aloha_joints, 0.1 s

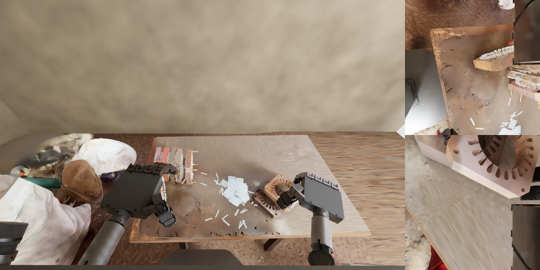R joints 113 -65 -4 78 -46 -98 -48, 371 -383 58, 6 19 -98, -29 94 17, 98, tips -99 -1 163, -170 -135 144, -137 -148 149, -52 -80 41, -34 -101 43. L joints -110 -81 4 100 -117 83 -95, 292 129 185, -8 -18 -98, 86 48 -16, 146, tips -105 15 159, -190 174 128, -166 196 130, -47 84 40, -29 104 40. Torso joints 11. Base. Camera 33 -1 758, 72 0 -70, 0 -100 1
[-1.926, -1.411, 0.076, 1.737, -2.047, 1.454, -1.653, 0.87, -0.105, 0.015, 0.159, -0.190, 0.174, 0.128, -0.166, 0.196, 0.130, -0.047, 0.084, 0.040, -0.029, 0.104, 0.040, 1.980, -1.138, -0.076, 1.361, -0.805, -1.711, -0.842, 0.61, -0.099, -0.001, 0.163, -0.170, -0.135, 0.144, -0.137, -0.148, 0.149, -0.052, -0.080, 0.041, -0.034, -0.101, 0.043, 0.011, 0.000, 0.000, 0.000]

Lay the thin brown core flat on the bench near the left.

[-1.926, -1.411, 0.076, 1.737, -2.047, 1.454, -1.653, 0.86, -0.105, 0.015, 0.159, -0.190, 0.174, 0.128, -0.166, 0.196, 0.129, -0.047, 0.084, 0.039, -0.029, 0.104, 0.040, 1.984, -1.126, -0.064, 1.408, -0.797, -1.717, -0.903, 0.50, -0.099, 0.000, 0.163, -0.170, -0.135, 0.144, -0.137, -0.148, 0.149, -0.052, -0.080, 0.041, -0.034, -0.101, 0.043, 0.011, 0.000, 0.000, 0.000]
